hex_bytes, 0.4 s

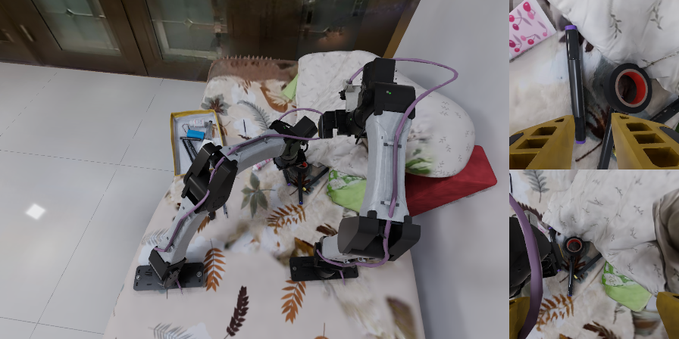R 241 550 476, -2 88 48, 100 0 4, 94. L 123 787 534, 14 93 35, 95 -22 20, 28. Camera 868, 0 84 54, 100 0 0

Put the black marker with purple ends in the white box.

8008008008008008000007F47FC80F80A7F3812B5A
